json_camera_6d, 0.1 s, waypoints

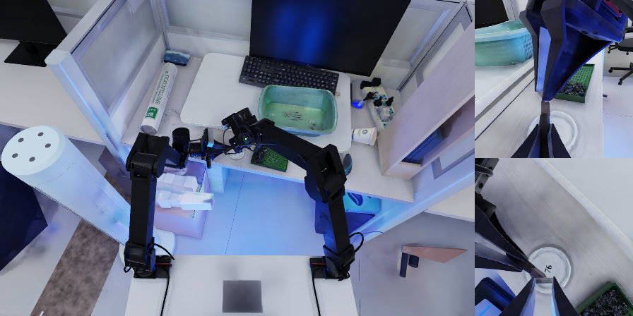R -2 -54 1024, -31 11 94, 79 -52 32, 16. L -43 -39 1048, 98 -6 18, 14 89 -44, 11. Camera 873, 2 -51 -86
{"right": {"position": [-0.002, -0.054, 1.024], "rotation": [-0.523, -0.849, -0.077, 0.793, -0.517, 0.323], "gripper": 0.016}, "left": {"position": [-0.043, -0.039, 1.048], "rotation": [0.128, -0.460, -0.879, 0.137, 0.886, -0.443], "gripper": 0.011}}

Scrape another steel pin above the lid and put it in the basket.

{"right": {"position": [-0.002, -0.048, 1.030], "rotation": [-0.513, -0.854, -0.080, 0.798, -0.510, 0.322], "gripper": 0.000}, "left": {"position": [-0.043, -0.040, 1.046], "rotation": [0.128, -0.463, -0.877, 0.139, 0.884, -0.446], "gripper": 0.000}}
